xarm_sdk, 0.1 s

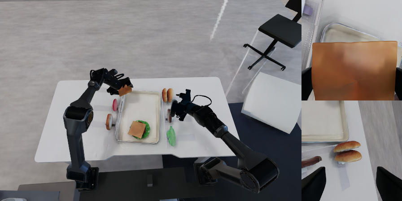R 311 -165 228, 70 30 -65, 72 -21 67, 60. L 475 124 124, 21 -44 -88, 19 -86 47, 93. Camera -128 -2 959, 53 -3 -85, -4 -100 1
right.set_servo_cartesian([311.4, -164.6, 228.5, 134.5, -21.3, 93.6])
right.set_gripper_position(513)
left.set_servo_cartesian([474.9, 123.8, 124.2, 151.7, -5.6, 15.3])
left.set_gripper_position(792)

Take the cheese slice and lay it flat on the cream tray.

right.set_servo_cartesian([319.9, -117.1, 232.3, 131.6, -11.0, 107.8])
right.set_gripper_position(477)
left.set_servo_cartesian([466.2, 121.4, 138.9, 147.4, 1.4, 22.1])
left.set_gripper_position(599)
